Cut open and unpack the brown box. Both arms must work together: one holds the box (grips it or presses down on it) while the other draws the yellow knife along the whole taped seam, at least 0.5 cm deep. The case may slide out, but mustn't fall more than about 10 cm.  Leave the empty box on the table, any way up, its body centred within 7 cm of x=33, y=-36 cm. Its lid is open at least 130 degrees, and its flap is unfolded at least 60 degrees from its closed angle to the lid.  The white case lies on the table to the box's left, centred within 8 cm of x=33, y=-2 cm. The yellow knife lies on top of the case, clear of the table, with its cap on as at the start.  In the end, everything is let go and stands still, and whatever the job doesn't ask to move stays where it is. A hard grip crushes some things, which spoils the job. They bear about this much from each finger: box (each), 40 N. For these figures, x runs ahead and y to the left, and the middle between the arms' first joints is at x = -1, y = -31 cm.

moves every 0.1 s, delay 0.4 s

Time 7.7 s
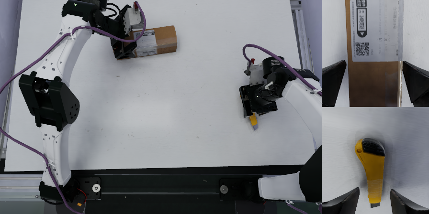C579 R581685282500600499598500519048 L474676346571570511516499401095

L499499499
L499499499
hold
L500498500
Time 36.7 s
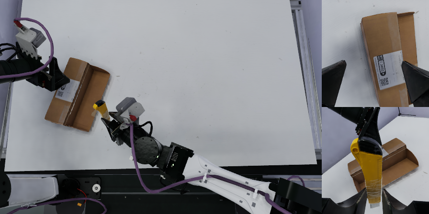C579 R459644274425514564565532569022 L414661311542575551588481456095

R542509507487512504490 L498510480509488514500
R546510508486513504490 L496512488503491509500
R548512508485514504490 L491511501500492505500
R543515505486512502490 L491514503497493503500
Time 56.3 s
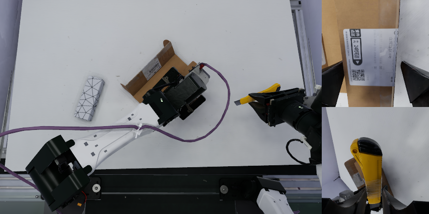C579 R566647288481576562521565427022 L512676297526581552572519434092

L496486495
L492472492
L489459489
R485498500499497500500 L482449487
R471496501499493500500 L478445486500498499500
R458494502499490500500 L475448486
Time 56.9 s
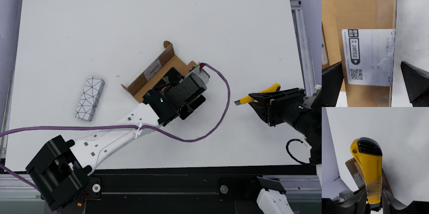C579 R566647288481576562521565427022 L511675297526581552572519434092

R455493503500490501500 L469455485500494500500
R457492505500492501500 L464462485500490499500
R459492506500492501500 L459466486500486499500
R458491508501492501500 L452474486499483499500
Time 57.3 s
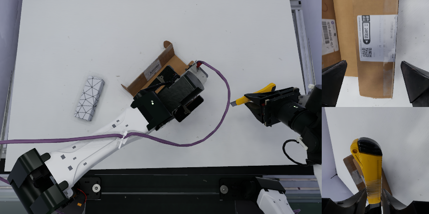C579 R561647287478576560526564428022 L507663294527581553572519434092

R458491509502492501500 L448481486499482500500
R457491508502493501500 L446486486498482501500
R457491508502493501500 L445489486498482501500
R456491508502492501500 L446490487499482501500
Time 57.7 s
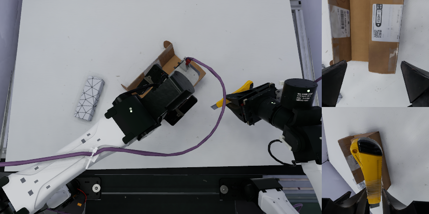C579 R547646287469578555537563432022 L500650290527578556577517439092

R456491508502492502500 L445492487499482501500
R456492508502492502500 L445494487499482501500
R455493507502492502500 L445496487499482500500
R454493507502492502500 L445497487499482500500
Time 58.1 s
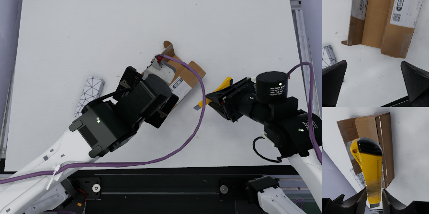C579 R533646287463578551545563436022 L486644287521578560586515451092

R453493507501491502500 L445499487499483500500
R453494507501491502500 L446500487498483500500
R453494506501491502500 L446502487498483501500
R453496504502490502500 L447504487498484501500
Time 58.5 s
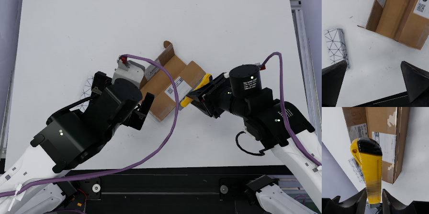C579 R519645288457578546552563442022 L471640284514576563593513465092

R453496503501490502500 L447505487498484501500
R453496503501489502500 L448506486497484500500
R452497503501489502500 L449506486497485500500
R452498501501488502500 L451507486497486499500
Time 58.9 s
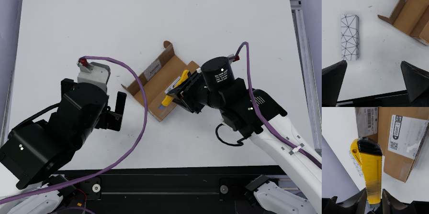C579 R505645289452578540559562448022 L456638281506575566598509480092

R452500498501487501500 L454509485496488499500
R451501497501486501500 L455510486496489499500
R452502496501486501500 L457510486495491499500
R454504495500486501500 L458511487495491498500
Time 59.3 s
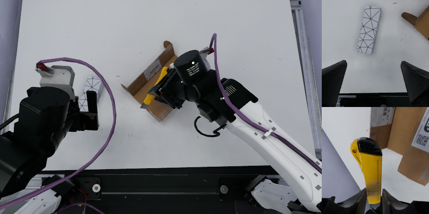C579 R491646291449578535564562455022 L440637279495573568600507499092

R456507494499485500500 L459511487496492498500
R456509493499485500500 L461511487496493497500
R456510492498485499500 L462511489497494497500
R457512490498487499500 L463509492498494497500
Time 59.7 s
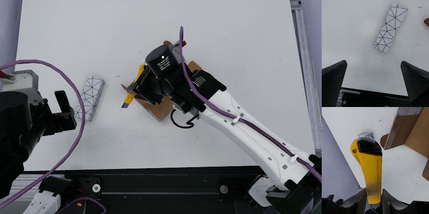C579 R476647292444577530568564463022 L423637276485573567598505517092

R458514489498489499500 L463510494498494496500
R459515489498491499500 L463508497499495496500
R460518489498493499500 L477506501500499497500
R461520491498495499500 L492506505500504498500
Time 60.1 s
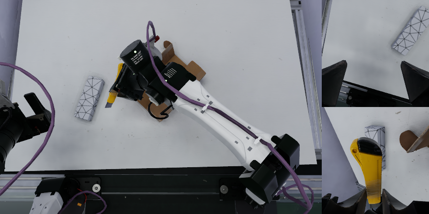C579 R462650293441577524572564472022 L408639271475574563594503534092

R465521491498497499500 L503504507500507498500
R476516492 L505504506500506498500
R481514493 L504504505499505498500
R485512495 L504504504499504499500
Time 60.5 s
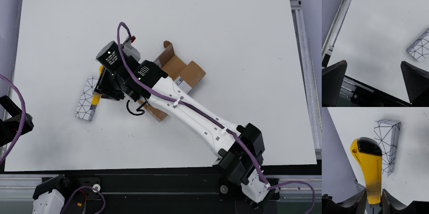C579 R449654293439577519573564478022 L395641268469575559589501546092

R485511497 L503504503499503499500
R486512496 L502503502
R488512495 L501502502
R489509496
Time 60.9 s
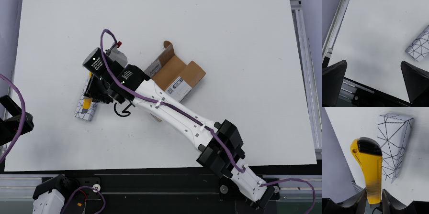C579 R440660291439577516575564480022 L396641269471575560591501542092

R490507496
R490506496
R490506496
R490506496
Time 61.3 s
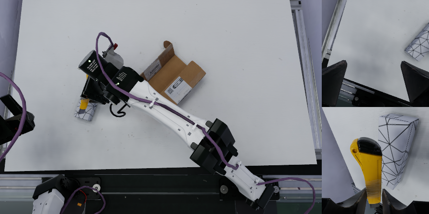C579 R437664291439577516575563480022 L396642270473575560591500541092

R493504496
R495503495
R497501496
R497500496
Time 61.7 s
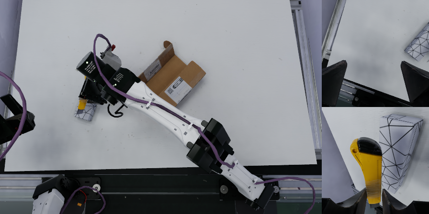C579 R435666292439577517575564480022 L396642270474575560592500540092

R497500496
R497500495
R498502495
R499503496
R500502498
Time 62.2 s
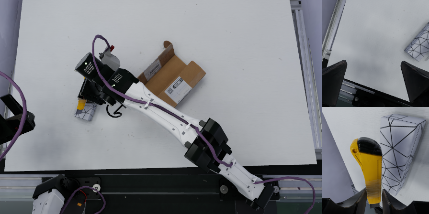C579 R434666292439577517574564480022 L396642270474575560592500540092

R501502501
R501500502
R501499502
R501499502
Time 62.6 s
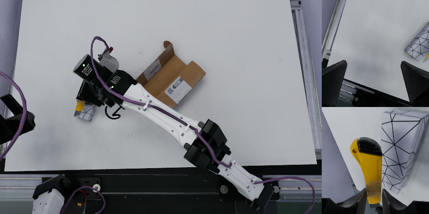C579 R433666290439577516574563479022 L396642270474575560592500540092

R501499502
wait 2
R501499502
R502505501
R502511500
R502511499
R502508499
R500500501502499503500
R500498502502499503500
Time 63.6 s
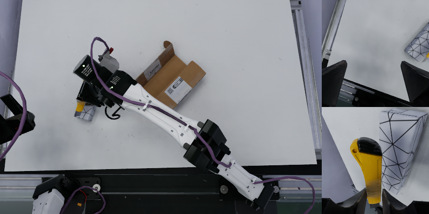C579 R433668290439578516575563478022 L396642270474575560592500540092

R500494501502499503500
R499492500502499503500
R500495499502499503500
R500494499502499503500
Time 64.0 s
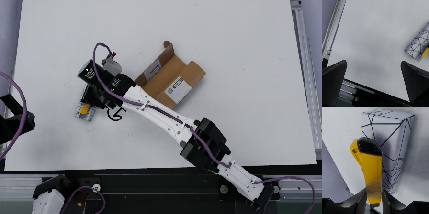C579 R434675289441580514576560477022 L396642270474575560592500540092

R502497499
R502500499
R503500498
R504500498
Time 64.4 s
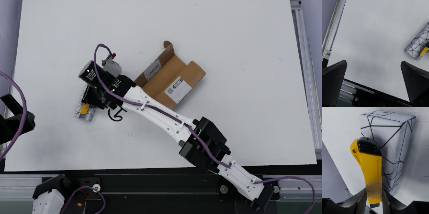C579 R434676290440579515575562478022 L396642270474575560592500540092

R505500498
R505500498
R505500497
R505500497
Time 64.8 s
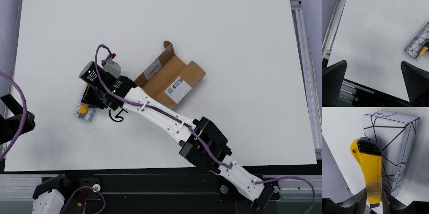C579 R433676290438577516574564479022 L396642270474575560592500540092

R505500498
R505500499
R504500499
R503501498
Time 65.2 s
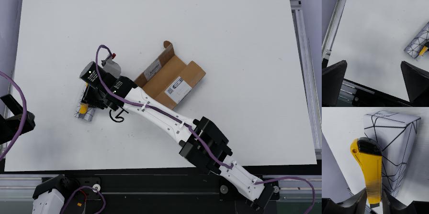C579 R433676290437576516573565479022 L396642270474575560592500540092

R503500499
R502500499
hold
hold
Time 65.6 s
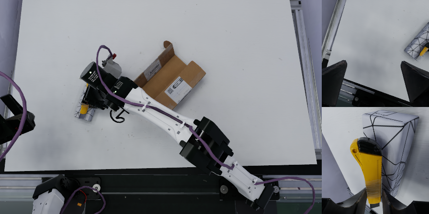C579 R433676289438577516574564479022 L396642270474575560592500540092

hold
hold
hold
hold
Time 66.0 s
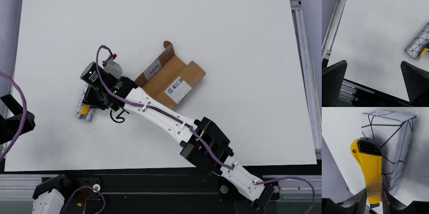C579 R434676289439577516574563479022 L396642270474575560592500540092

R499498500500500500514
R499496501500500500514
R499496501500500500511
hold
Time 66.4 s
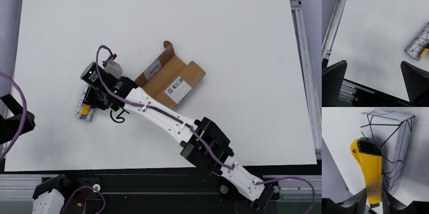C579 R434676289439578515575563479022 L396642270474575560592500540092

R502497500
R503493499
R505491499
R507488498
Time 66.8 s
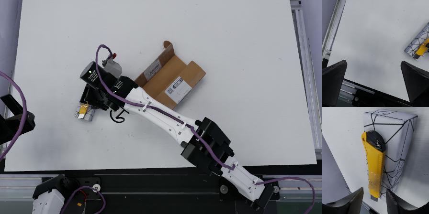C579 R434675289439578516575563479035 L396642270474575560592500540092

R516473495
R523457492
R528442487502501504500
R528433485503501506500
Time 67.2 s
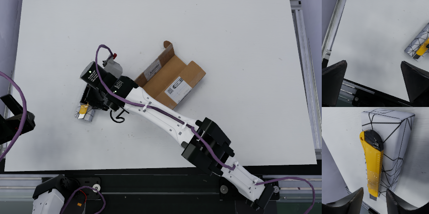C579 R435675288440579515576562479035 L396642270474575560592500540092

R529438478503500507500
R529450472502500505500
R527467468501500503500
R521477469500500503500
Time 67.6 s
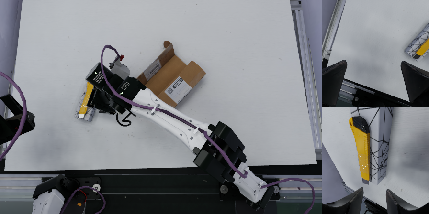C579 R444668284443581514578558478035 L396642270474575560592500540092

R515483472500501503500
R505488479500500504500
R500489482500501504500
R499491485500501505500
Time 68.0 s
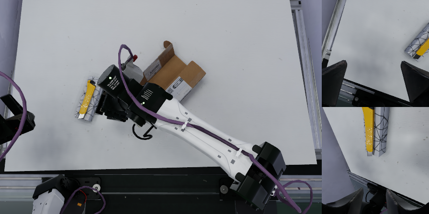C579 R455652276441579516576561479035 L396642270474575560592500540092

R500492485500502504500
R499489486500502505500
R495486489500502506500
R495488491500502506500
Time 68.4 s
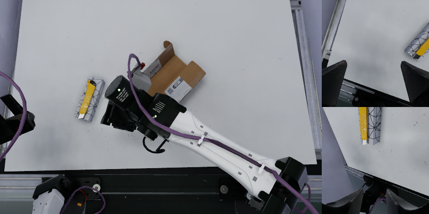C579 R461650269442580515578560480035 L396642270474575560592500540092

R495491492500502506500
R495492491500502505500
R495491491500502506500
R492490494500501506500
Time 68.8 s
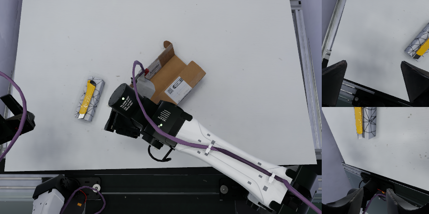C579 R463649265442580515578559480035 L396642270474575560592500540092

R492491496500501506500
R490492499500502506500
R490493499500502506500
R490493499500502506500
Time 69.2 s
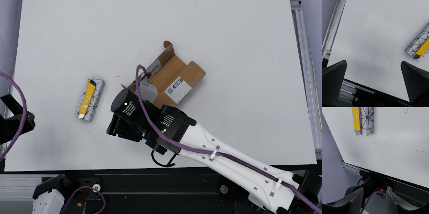C579 R465649263443581515578559480035 L396642270474575560592500540092

R490492499500501506500
R490492499500501505500
R492493500500500504500
R495495500
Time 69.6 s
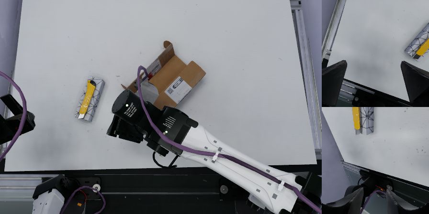C579 R465648262443580515578559479035 L396642270474575560592500540092

R498497500
R499498499
hold
hold
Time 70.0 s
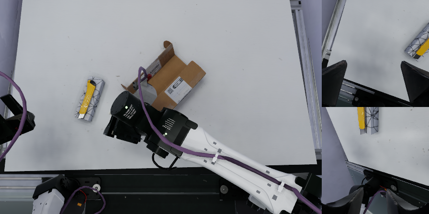C579 R463647262440578516575562479035 L396642270474575560592500540092

hold
hold
hold
hold
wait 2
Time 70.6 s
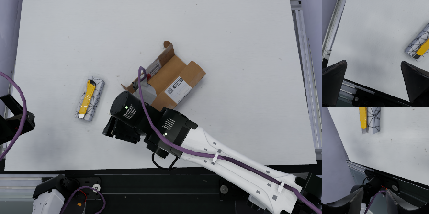C579 R463647262439578516575563479035 L396642270474575560592500540092

hold
hold
hold
hold
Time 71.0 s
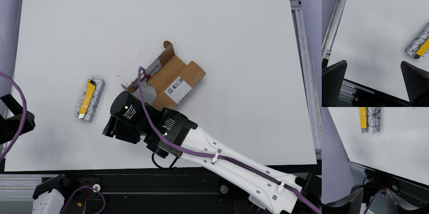C579 R463647262439578516575563479035 L396642270474575560592500540092

done
